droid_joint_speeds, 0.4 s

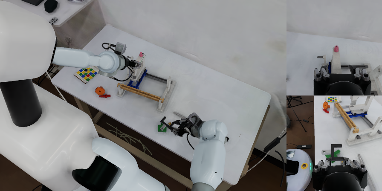R joints -48 33 2 86 12 -6 -64, 425 -243 84, 14 66 -74, 99 -16 5, 37. L joints 2 -56 50 -101 -109 8 -73, 599 80 195, 68 4 -73, 11 -99 5, 69. Camera -99 -422 1183, 46 30 -84, 52 -85 -2

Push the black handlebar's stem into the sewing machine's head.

[-0.21, -0.20, 0.09, 0.45, -0.14, -0.25, 0.37, 1.00, -0.01, 0.29, -0.18, -0.39, -0.31, 0.09, 0.14, 0.16]
